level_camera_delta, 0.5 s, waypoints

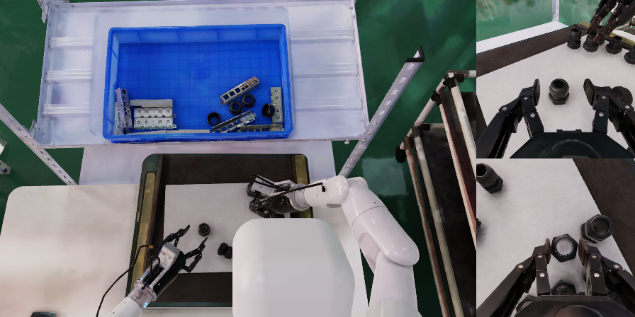R 61 1335 445, -49 85 20, 38 0 93, 36. L -124 1320 339, 53 34 78, 83 0 -56, 61. Camera 1441, 0 91 41, 100 0 0

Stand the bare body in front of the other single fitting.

R497509500500500501464 L500512500500500500501
